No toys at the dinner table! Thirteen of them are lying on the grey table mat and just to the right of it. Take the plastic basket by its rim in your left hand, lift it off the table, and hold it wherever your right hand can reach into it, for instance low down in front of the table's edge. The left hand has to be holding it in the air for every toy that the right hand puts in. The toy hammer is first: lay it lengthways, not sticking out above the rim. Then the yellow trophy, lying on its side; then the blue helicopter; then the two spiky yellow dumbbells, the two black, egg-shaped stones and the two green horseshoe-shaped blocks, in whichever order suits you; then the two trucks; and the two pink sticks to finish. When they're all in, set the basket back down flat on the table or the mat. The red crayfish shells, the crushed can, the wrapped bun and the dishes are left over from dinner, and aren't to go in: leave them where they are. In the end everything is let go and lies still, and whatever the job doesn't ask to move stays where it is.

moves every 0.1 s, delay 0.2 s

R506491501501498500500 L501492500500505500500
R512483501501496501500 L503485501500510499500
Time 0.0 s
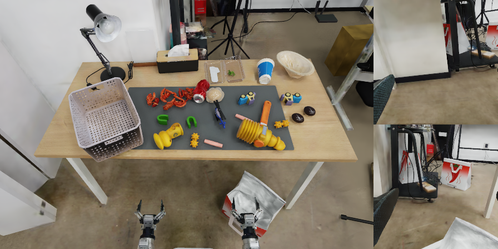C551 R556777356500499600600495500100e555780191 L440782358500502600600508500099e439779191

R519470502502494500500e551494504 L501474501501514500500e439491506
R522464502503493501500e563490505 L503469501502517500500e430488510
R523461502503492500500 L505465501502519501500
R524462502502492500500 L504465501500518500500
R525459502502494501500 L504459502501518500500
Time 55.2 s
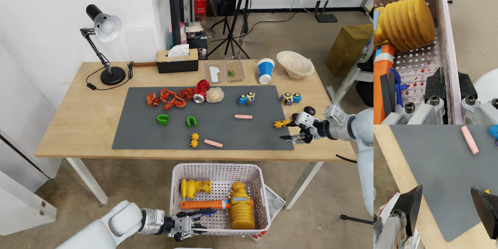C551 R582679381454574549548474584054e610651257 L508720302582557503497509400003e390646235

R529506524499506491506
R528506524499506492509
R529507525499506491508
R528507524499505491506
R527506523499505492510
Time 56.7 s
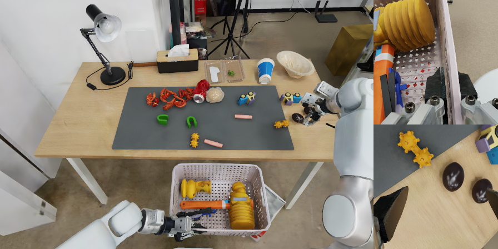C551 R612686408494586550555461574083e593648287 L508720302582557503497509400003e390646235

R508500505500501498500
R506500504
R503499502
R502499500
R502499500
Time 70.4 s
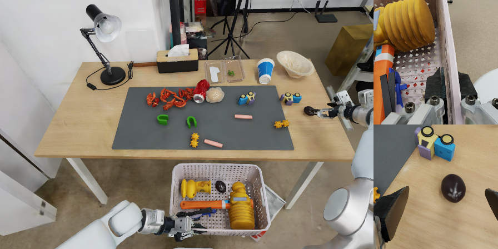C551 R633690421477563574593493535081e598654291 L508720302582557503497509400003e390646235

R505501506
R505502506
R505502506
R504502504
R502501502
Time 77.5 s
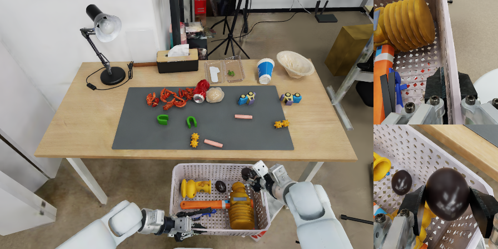C551 R548706351469573562582487556045e572636215 L508720302582557503497509400003e390646235

R474525488498497499490
R475527490498497498490
R476530492497498498490
R477530493497498498490e509496516
R480527495498498498490e516498518
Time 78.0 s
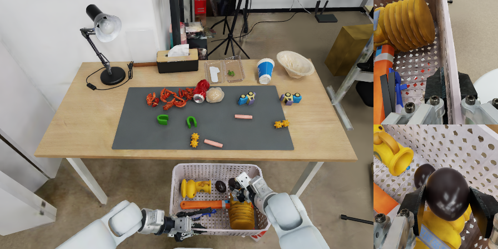C551 R536717345470574560580486558045e571636214 L508720302582557503497509400003e390646235

R481522495
R485518496
R491512497498499499490e510499512
R493510497e515500512
R492508499
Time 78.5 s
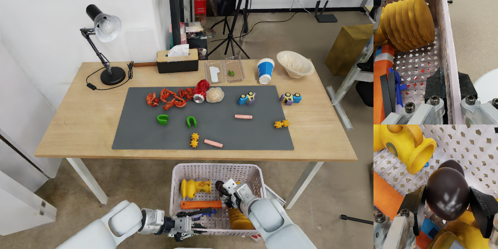C551 R527729344470576558579486560045e573634221 L508720302582557503497509400003e390646235

R492509498
R494508498499499499490
R495507499e509500510
R495506500e512501511
R493507498
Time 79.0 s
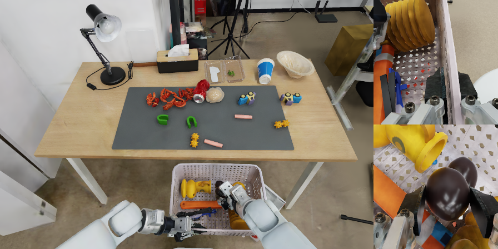C551 R524733343470577556578486561045e575633226 L508720302582557503497509400003e390646235

R495506498
R497503498499499499514
R499501499500499499512e504501503
R499500500500500500510e505501503
hold
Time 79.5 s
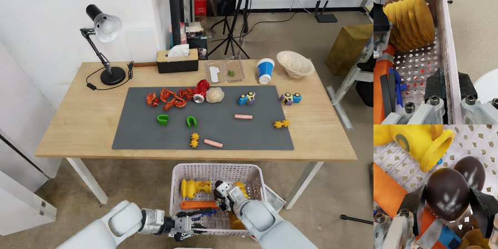C551 R522735343471578556578486561049e578633229 L508720302582557503497509400003e390646235

R499502499
hold
hold
hold
hold
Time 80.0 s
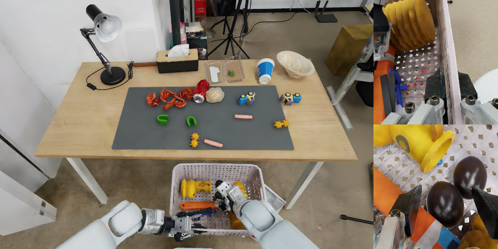C551 R522735343471578555578486561055e579633230 L508720302582557503497509400003e390646235

hold
hold
R503486495498500497500
R505472489495500495500
R516457503498499494500
R530454514499499493500
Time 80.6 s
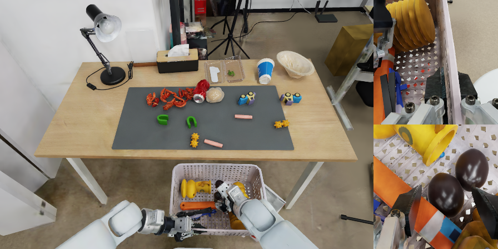C551 R523733340473581552577486562055e579634228 L508720302582557503497509400003e390646235

R537455521500498495500e504502498
R538457524501496495500e498499501
R541459525502495495500
R538458525503492496500
R536457523504489497500e510501510
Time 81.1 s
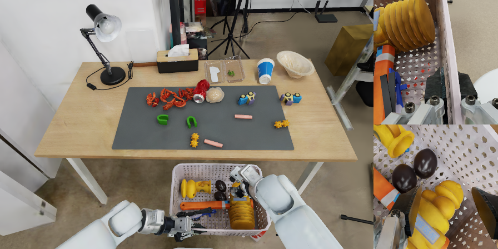C551 R539713346481586548570478568055e581635225 L508720302582557503497509400003e390646235

R534455523505488497500e499497509
R538457526504489496500
R538460528503489496500
R532470528502491495500e497493528
R527478528502492495500e492493529
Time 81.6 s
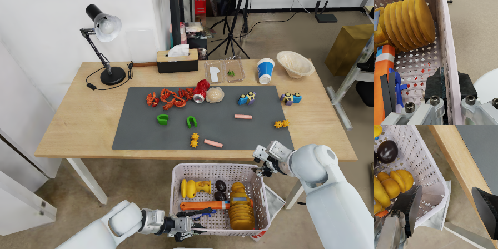C551 R557693357477585548551469580055e586636232 L508720302582557503497509400003e390646235

R524484525501493494500
R525488526500495494500
R523490529500494493500
R521492529499494493500
R520495529499495492500
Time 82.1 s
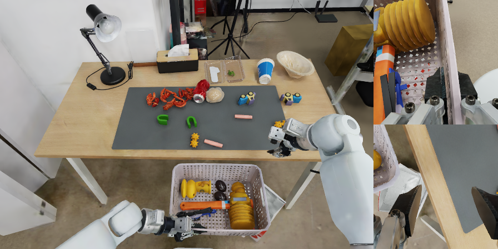C551 R569684369478586545537464586055e585634246 L508720302582557503497509400003e390646235

R520497531500496491500
R518498530500496492500
R518500530499496492505
R518502531499496491505
R517502531500496491500
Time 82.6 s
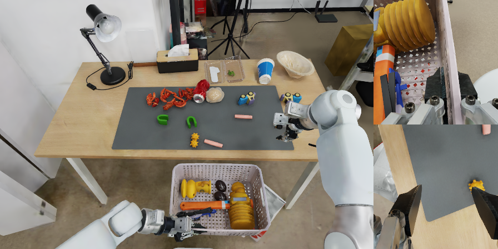C551 R579683384487590542523462589055e582634264 L508720302582557503497509400003e390646235

R514502527500497492500
R512501522500498493500
R509501518500498494500
R506500512500499496500
R504500509500499497500
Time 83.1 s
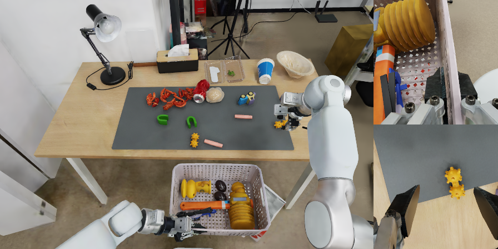C551 R587685398497592540512460591060e578638281 L508720302582557503497509400003e390646235

R504499509501498497500
R504500509500498497500
R504500508
R503500507500499498500
R503499506501499497500
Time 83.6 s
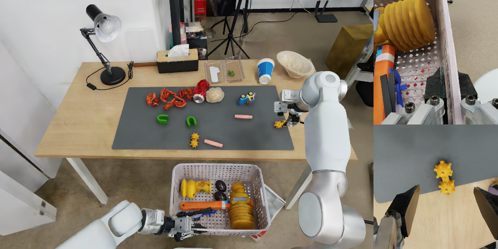C551 R590686404502592540507460591060e577640287 L508720302582557503497509400003e390646235

R502500506
R502500505
R502500503
hold
hold
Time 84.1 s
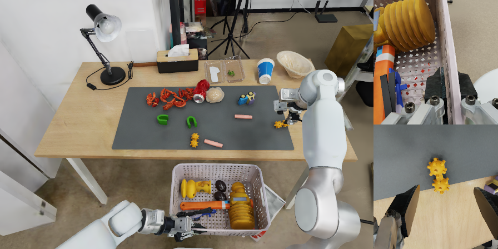C551 R592687407503591541506459591060e576641290 L508720302582557503497509400003e390646235

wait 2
R500514504498499499500
R501529508496499500500
R501530508496499501500
R501529508496499501500
R501530510497499501500
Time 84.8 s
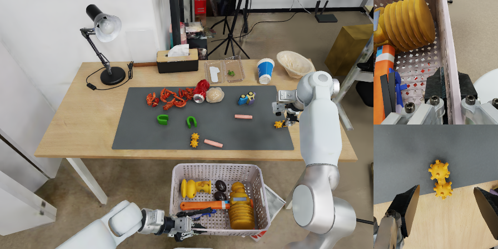C551 R592694409504593538504462592060e576644293 L508720302582557503497509400003e390646235

R500531510496499501500
R500525507497500502500
R500520507498500501500
R500511504499500501460
R500504502500500501460
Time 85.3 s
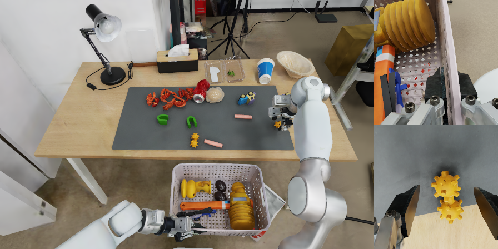C551 R592706412502595532503468595060e577649300 L508720302582557503497509400003e390646235

R500499501501500501460
R500499501500500500467
R499499500500500500467
R499499501500500500467
R497485498501500500490
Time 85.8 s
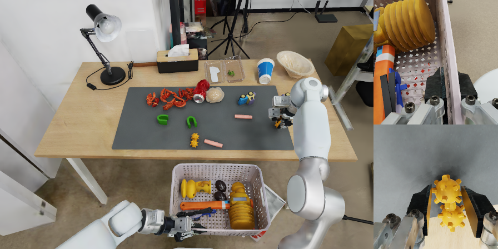C551 R593710413502595531504469595033e577650301 L508720302582557503497509400003e390646235

R495471496
R488459491505500499490
R483456486508500498490
R486468485506500498490
R493485490e503490483
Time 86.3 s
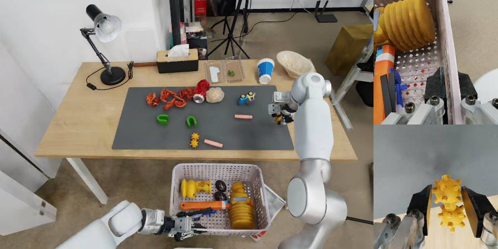C551 R589698411502593536504464593033e575647298 L508720302582557503497509400003e390646235

R499498495e505498494
R498499498
hold
hold
hold
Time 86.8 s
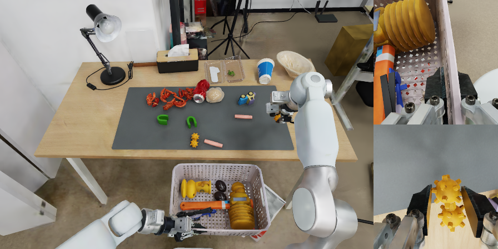C551 R586691408503592539503461592033e575641290 L508720302582557503497509400003e390646235

hold
R492500487499502504490
R484500475498504507490
R482499474498504507490
R481501474498504508490
R480502471498505509490
R480501470498505509490
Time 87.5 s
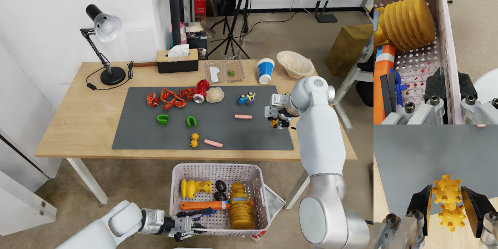C551 R580691399497593537512464593033e577638282 L508720302582557503497509400003e390646235

R479502470498504509490
R480502470499505509490
R480502471499505509490
R480502470499505508490
R480503470499505508490
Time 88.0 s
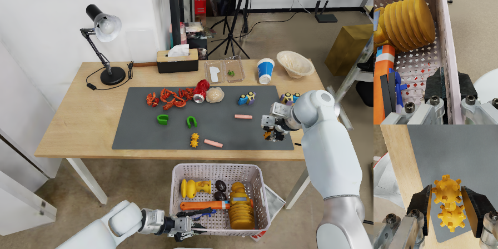C551 R570691384485592535526469591033e581635268 L508720302582557503497509400003e390646235

R479503470499505509490e512501470
R480504470498505509490e511502472
R478504470498504508490
R478504472498505507490
R479506472498505507490
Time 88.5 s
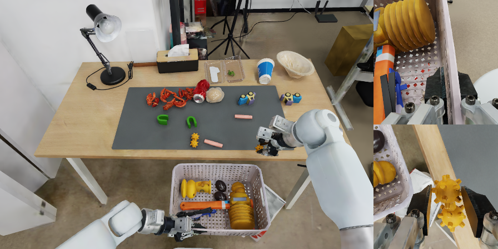C551 R559692369474590535540476589033e586634252 L508720302582557503497509400003e390646235

R478507471497504507490
R478507471497504507490e484495474
R478508473496504506490e476492476
R481510474495504505490
R480511475495503505490
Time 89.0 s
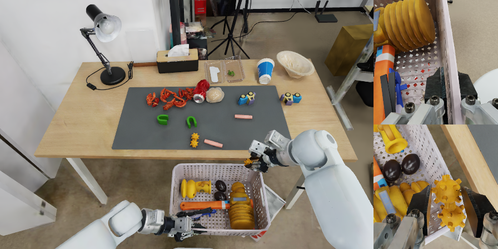C551 R547694354464587534549487586033e584634239 L508720302582557503497509400003e390646235

R478512475494502504490e477494486
R476513475493502504490e470492489
R478513477492502503490
R479515477491501503490
R477517478490500502490
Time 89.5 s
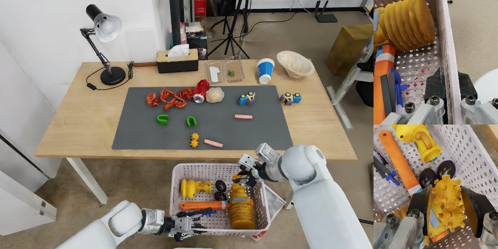C551 R535700341458587526554500584033e575632232 L508720302582557503497509400003e390646235

R477518478490500502490e483495503
R480522479489499501490e483495507
R483526479489499500490
R483526480489500500490
R486528481488499499490
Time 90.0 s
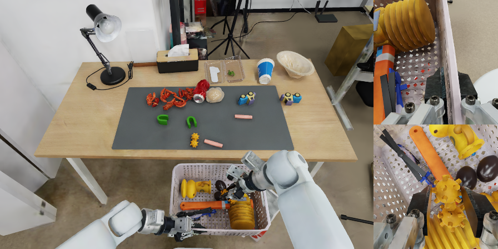C551 R525707331455589512554516583033e569630232 L508720302582557503497509400003e390646235

R489531483488498498490
R490532484488498497490
R494529486490498497490
R496525489492498497490e499499522
R498521492493498498490e501500519
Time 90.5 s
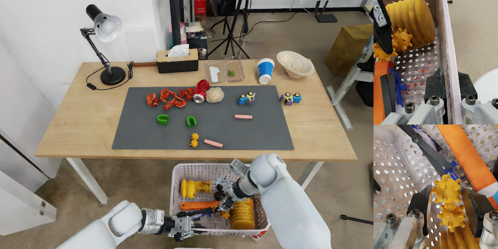C551 R518722322457590493553531579033e564628241 L508720302582557503497509400003e390646235

R499513495496498499490
R499511496497499499490
R499511497497499498490
R500511497496499499490
R500509497497499499490
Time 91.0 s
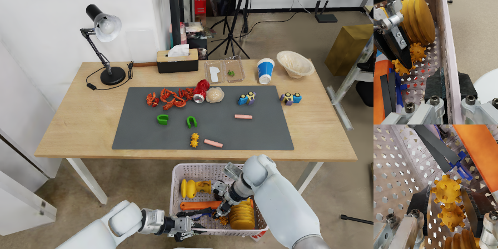C551 R517731318461590483551537577033e563628249 L508720302582557503497509400003e390646235

R500508498
R500508498498499499490
R499508497497499499490
R499506498
R500503500499499499514
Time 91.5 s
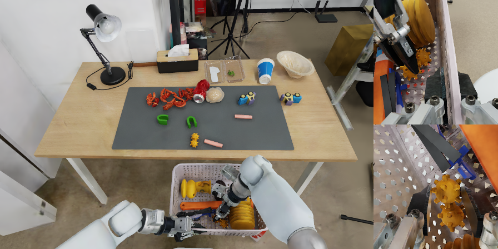C551 R517735317462590479551539577033e562628253 L508720302582557503497509400003e390646235

R500502500500500499512
R500501500500500500510
Re504501502
hold
hold
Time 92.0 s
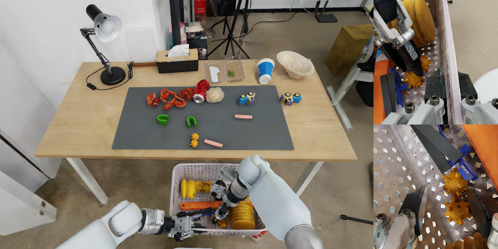C551 R517736316464590477551540576044e562628254 L508720302582557503497509400003e390646235

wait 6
R501486507503502503500
R502472513505504506500
R501455517510505508500
R499447516514506508500
R495450518516507508500
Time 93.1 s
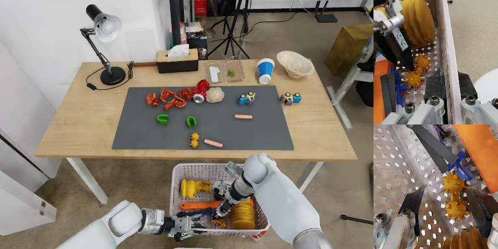C551 R517731318459589480551540576044e565628252 L508720302582557503497509400003e390646235

R494460521517507507500
R493470524517507507500
R492476525517507506500
R492481526517507506500e495503479
R492483527517506506500
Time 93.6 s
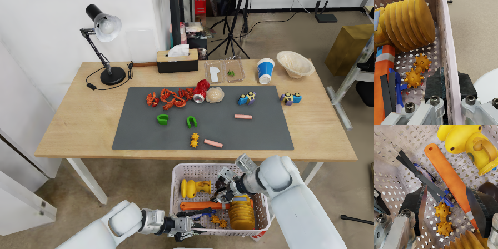C551 R514709329447584511556525579044e569630233 L508720302582557503497509400003e390646235

R492486527516506505500
R491486528516506505500
R491487528515506504500e518505497
R491489528513507503500e525505503
R488489528511507503505
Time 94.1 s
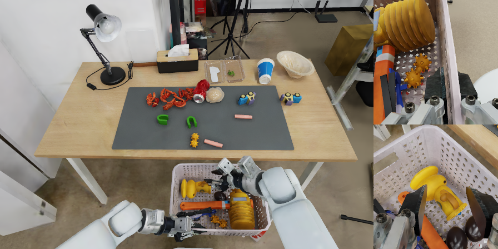C551 R510699347442568545565505576044e567631226 L508720302582557503497509400003e390646235

R488492530509509501505
R490493530508509501500e507498516
R491495529506510500500e514499521
R489494529504511501500
R488494530502512499507
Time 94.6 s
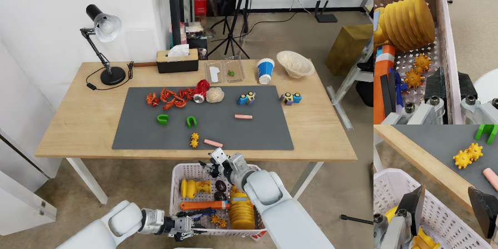C551 R506694363450556566577493564048e571631230 L508720302582557503497509400003e390646235

R491496530501513498507e491494527
R494497518501508499505e513500525
R491497513499506501505
R494497517498508500505
R490497516499507501500
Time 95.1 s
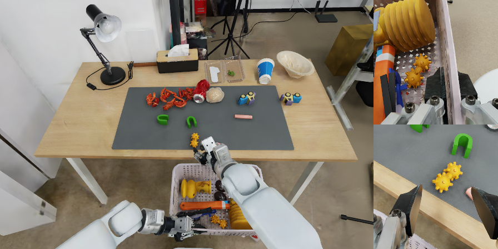C551 R503693376466554577588490546055e571630243 L508720302582557503497509400003e390646235

R491497512499505501500e534518550
R490499508498503501500
R493497509499503501500
R495498507499503501500e512514531
R496499507499503501500e511514529
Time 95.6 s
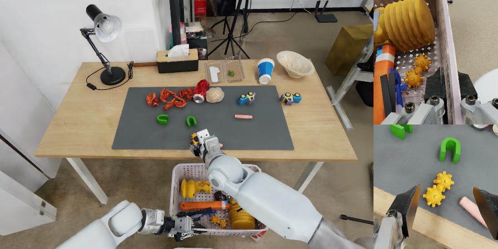C551 R501692383476556579593490536058e586636264 L508720302582557503497509400003e390646235

R495499507500503501500
R496498507500503501500
R496499505499503501500e504511522
R497500502e504509515
R497500500
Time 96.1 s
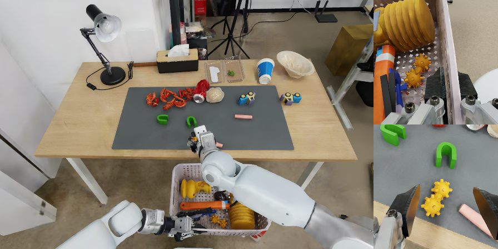C551 R500691387481557580595491529058e590641277 L508720302582557503497509400003e390646235

hold
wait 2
R499513507498500499500
R497526515496500499500
R497530516496501499500e497513528
R497527516496501500500e499516530
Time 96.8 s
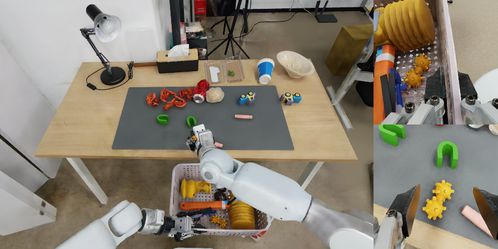C551 R499694389481559579595492529058e590644282 L508720302582557503497509400003e390646235

R494528516495500500500
R496526516496501499500
R497524513497500499500e497515523
R499513508499500499460e502513516
R499505502499500500460
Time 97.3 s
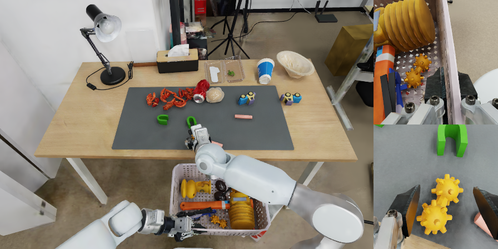C551 R498707397483564575596493528058e587649294 L508720302582557503497509400003e390646235

R498498500500500500460
R499499500500500500466
R499500500500500500466
R499500499500499500466
R501486497501499500490
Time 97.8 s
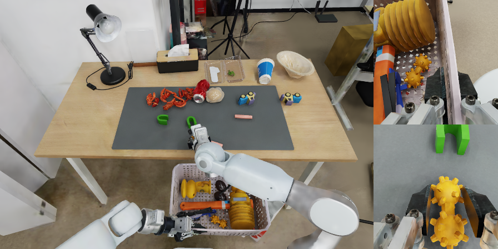C551 R498711399484566574596493528034e588652297 L508720302582557503497509400003e390646235

R503472495
R508458488505501502490
R513454482508501503490e525502481
R510469483506500502490e523507488
R504483489503499502490
